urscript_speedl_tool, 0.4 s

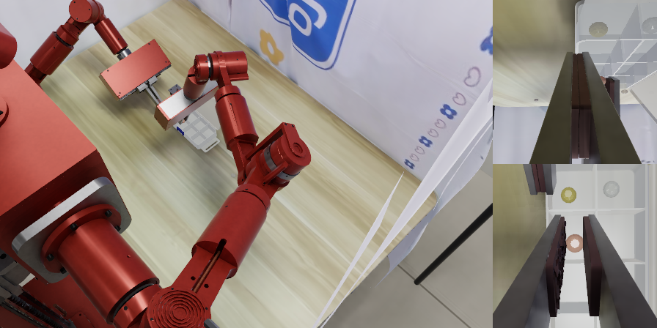R -162 984 722, -25 93 28, 73 0 68, 9. L -203 987 740, 56 60 -57, 73 -2 69, 0. Camera 1024, 0 86 51, 100 0 0

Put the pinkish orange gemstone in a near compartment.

speedl(in_tool([0.002, -0.001, 0.001, 0.00, 0.01, 0.01]), a=5) # right
rq_move(189) # right
speedl(in_tool([0.000, 0.000, 0.000, 0.00, 0.00, 0.00]), a=5) # left
rq_move(255) # left
